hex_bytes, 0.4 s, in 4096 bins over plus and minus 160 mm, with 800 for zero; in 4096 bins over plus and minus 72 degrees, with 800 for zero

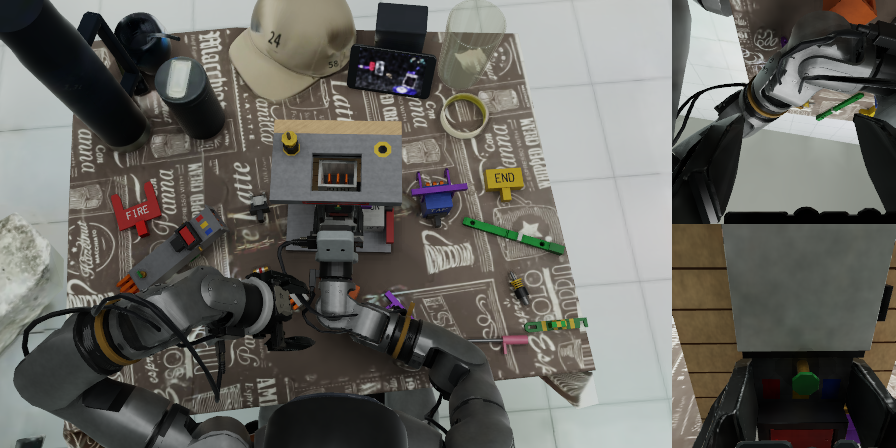R -10 748 259, 4 -2 100, 100 -1 -4, 44. L -52 663 67, 57 82 -3, -14 13 98, 61. Camera 873, -2 96 27, 100 2 0

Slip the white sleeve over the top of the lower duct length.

7D67FF7F18028037F4FFF800800800800800800414
